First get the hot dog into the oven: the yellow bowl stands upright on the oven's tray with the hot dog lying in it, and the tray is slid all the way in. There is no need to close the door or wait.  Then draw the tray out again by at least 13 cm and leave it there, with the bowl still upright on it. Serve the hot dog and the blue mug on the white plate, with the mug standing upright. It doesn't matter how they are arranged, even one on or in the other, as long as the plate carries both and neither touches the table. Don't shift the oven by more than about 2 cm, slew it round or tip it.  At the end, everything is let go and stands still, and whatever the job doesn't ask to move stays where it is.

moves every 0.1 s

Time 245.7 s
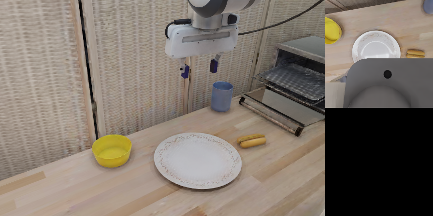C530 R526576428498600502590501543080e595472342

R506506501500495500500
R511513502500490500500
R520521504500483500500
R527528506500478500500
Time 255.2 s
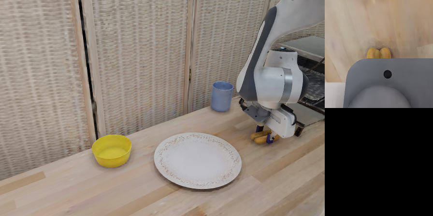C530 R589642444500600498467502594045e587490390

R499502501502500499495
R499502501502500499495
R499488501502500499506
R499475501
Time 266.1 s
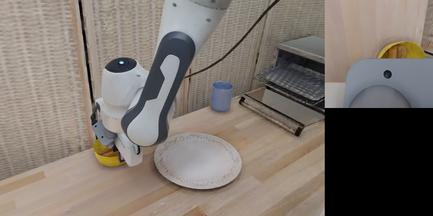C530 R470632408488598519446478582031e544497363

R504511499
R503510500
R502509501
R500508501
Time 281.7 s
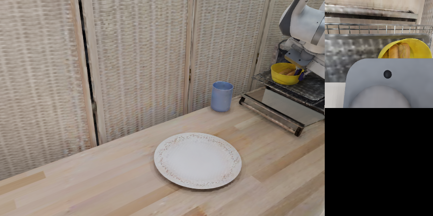C530 R630607493492597524446475580016e603489389

R501502502500500499514
R500502501
R500502501
R500503501
R501491498
R502479495
R500465488
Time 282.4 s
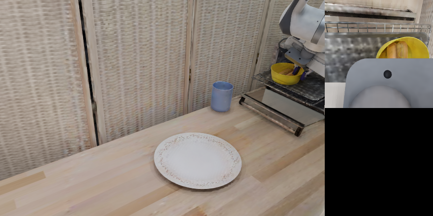C530 R630605494492596526445474580024e603488388

R499455481498500498500
R486465471496501494492
R473479462495502490492
R461494457494503487495
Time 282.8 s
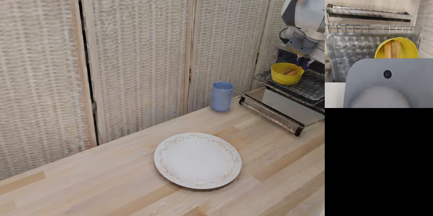C530 R628595490498597525443479579016e601483381

R456503456494504486492
R457506458496504485493
R460506459497504485500
R474503468498504490500
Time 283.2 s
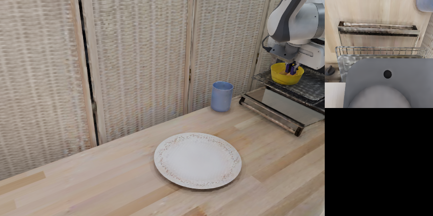C530 R614597481513597519442492581007e596480375

R477509470499504490500
R479515471500504489500
R480518473500504489500
R483528478501504491493
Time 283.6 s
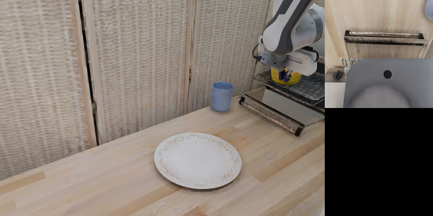C530 R608602475524596518443499582004e594480374

R489536484502503493493
R497530490502502495500
R501535494502502496500
R502538497503502496500
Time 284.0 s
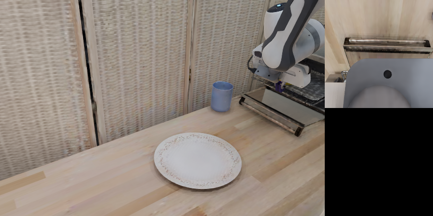C530 R606611472528594518444500583000e591482378

R506537501503501496500
R510534504502501496500
R515522508502501496500
R519511513502501496500
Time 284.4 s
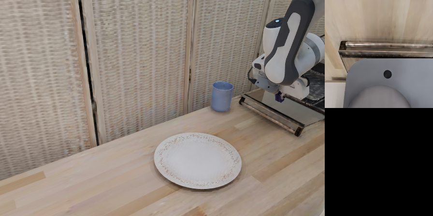C530 R608620472529594519445500583000e588486385

R520503515502501497500
R521499515
R527498518
R531498520
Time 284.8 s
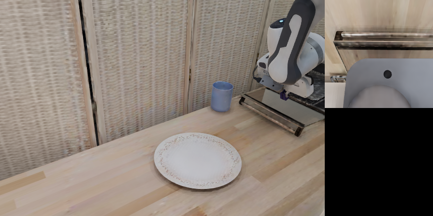C530 R615620477531593520446500584000e590488388

R535499524
R539498527
R541498528
R542498529
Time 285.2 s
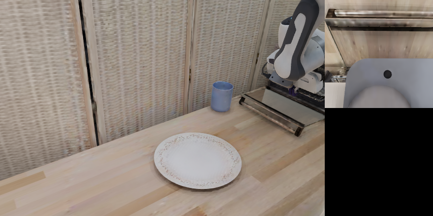C530 R626619484531593521446499584000e594491392

R541499528
R538499526
R529500521
R524501518
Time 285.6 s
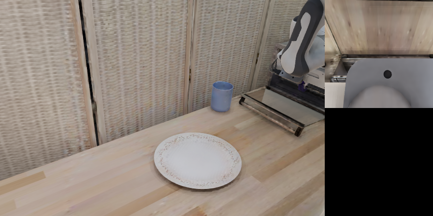C530 R636618490531593522446498584000e600494395

R519501515
R517501513
R515501512
R513501510
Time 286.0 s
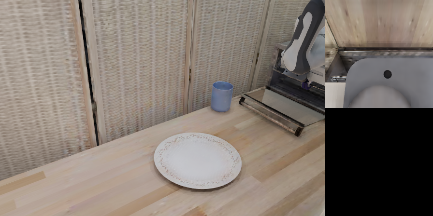C530 R641617494531593522445498584000e602495397

R510502508
R509502507
R508502507
R509501507
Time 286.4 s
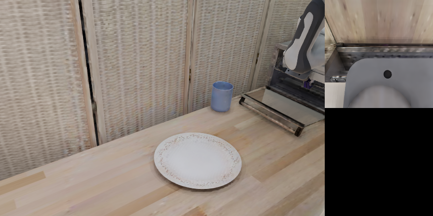C530 R644617496531593522445498584000e603497398

R510501507
R508501505
R508500505
R508500504
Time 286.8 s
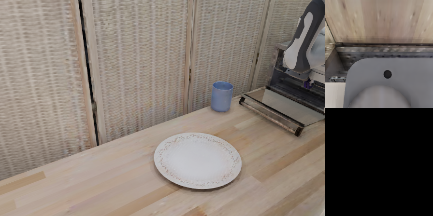C530 R644618496530593521445498584000e604497398

R508500504
R508499504
R508499504
R508499504
R508499504
R508499504
R508499504
R508499504
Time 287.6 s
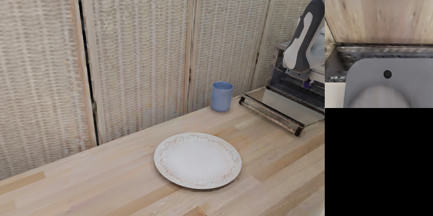C530 R644618496530593521445499584000e603497398

R508499504
R500498499500500497500
R491497494501500495500
R491492493505500490500
R490487492509500485500
R492482492512501481500
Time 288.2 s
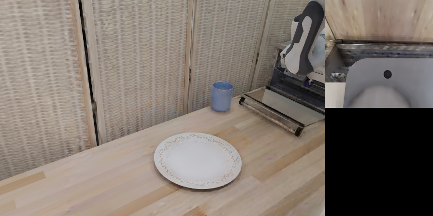C530 R643616496539588525445501583000e597497398

R493479492514501479500
R495478494515501478500
R496478495516501478500
R499481497515501479500
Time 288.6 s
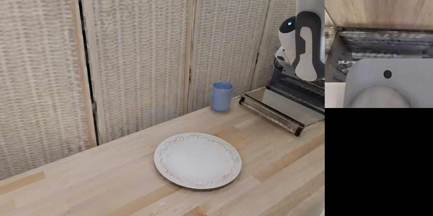C530 R643608496558573537445501584000e577501398

R502483500515500480500
R511488506512500484500
R519493510509500488500
R525496514507500491500
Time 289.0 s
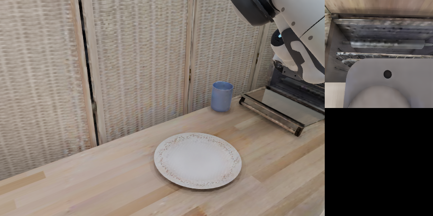C530 R645605497568559543446502584000e560513400

R528497517506499494500
R527498518505499496500
R524501518504499497500
R518505515504500499500
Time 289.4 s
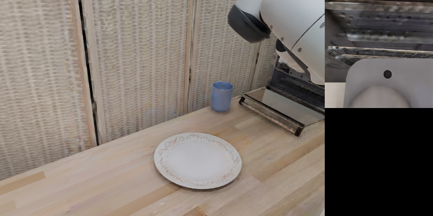C530 R654606501571554545445503584000e559522405

R512508512503500500500
R506510509503500501500
R502511507503500502500
R497511504503500503500
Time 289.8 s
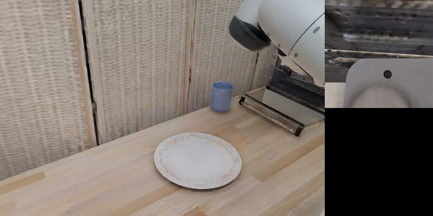C530 R657609503572552545445504584000e561527408

R495510502503500503500
R490507498502500504500
R486507494501500505500
R474508487499500509500
R463509480497500512500
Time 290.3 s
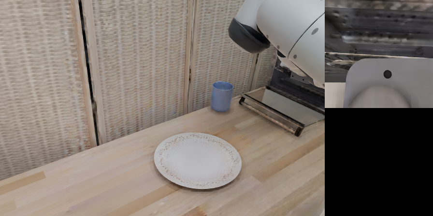C530 R656610503572553545445503584000e561526408

R451510472494500516500
R443511466491500518500
R438512462489500520500
R435512460489499521500
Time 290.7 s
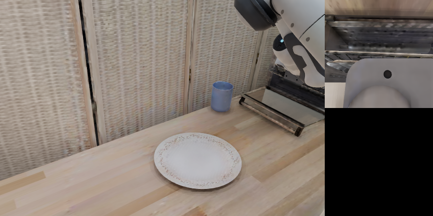C530 R646611498567563541447502585000e564513402

R435512459489498521500
R436512458489498521500
R437512458488498521500
R438512457489499520500
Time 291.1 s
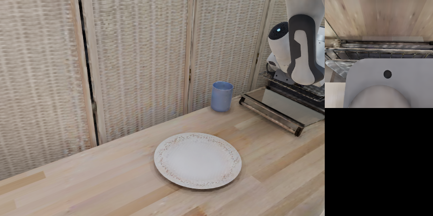C530 R633612490555576534446501584000e574498395

R443512459489499519500
R449511460490499517500
R463504467491499515500
R475498473491499513500
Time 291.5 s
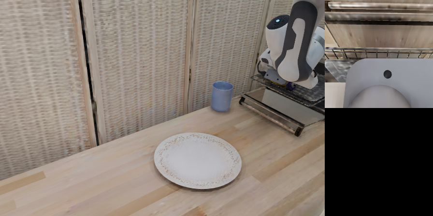C530 R621613484543586528445500584000e583490389

R489484481491500512500
R498470487492500512500
R504458492492500512500
R507451495492499512500
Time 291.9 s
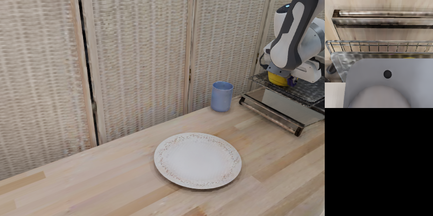C530 R621607483532592521446500584000e591485384

R503453505492499513514
R499459513491498514514
R493474521492498513528
R490487525492499511519
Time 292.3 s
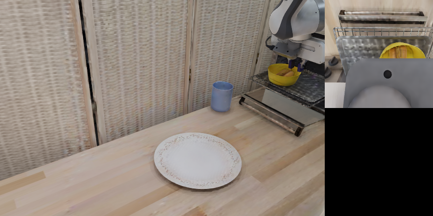C530 R622595488519597514446498584028e596483380

R491498519494499507508
R492505519494499506519
R494507518495500505519
R495506518495500505508
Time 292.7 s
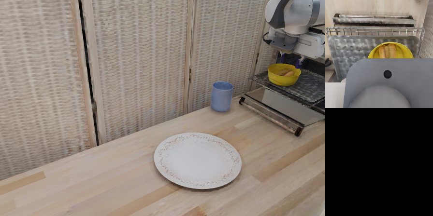C530 R620594494511599511445497583050e597485384

R496504516495500504500
R496503514496500503513
R497503511496500503513
R497503510496500503506
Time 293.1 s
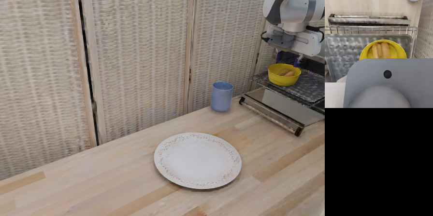C530 R619594498508599509445497583063e597488388

R497503509496500503500
R497503509496500503500
R497504506497501502500
R498504503
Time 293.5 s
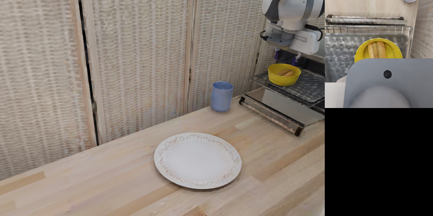C530 R618594501505600508445497583063e598489390

R499504501
R499503499
R499503498
R499503498
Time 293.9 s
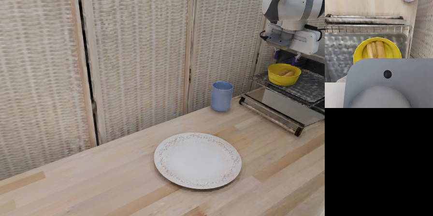C530 R618594502505600507445496583063e598490391

R498503497
R498503497
R498503497
R499503497
R499503497
R499502498
R499502499
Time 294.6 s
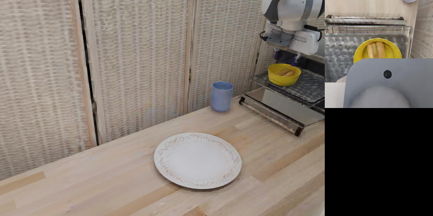C530 R618594501505600507445497583063e598490391

R499502499
hold
hold
hold
hold
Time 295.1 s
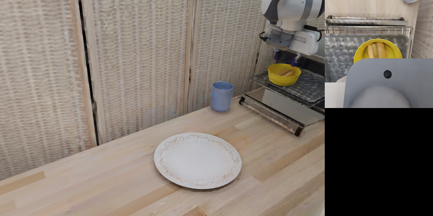C530 R618595501505600506445498583063e598490391

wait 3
R501507500
R501515500
R502523501
R503527502
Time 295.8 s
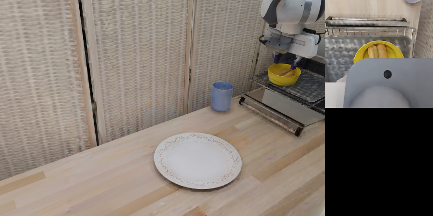C530 R618599500504600504445499584063e597492393

R504529503
R504529504502501499500
R504525504
R503521504
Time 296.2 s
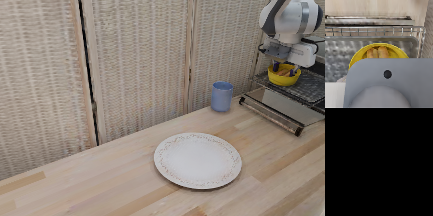C530 R619607500505600503446500584063e598495396

R502515504
R502510504
R501503504503501500495
R501497503503501500495
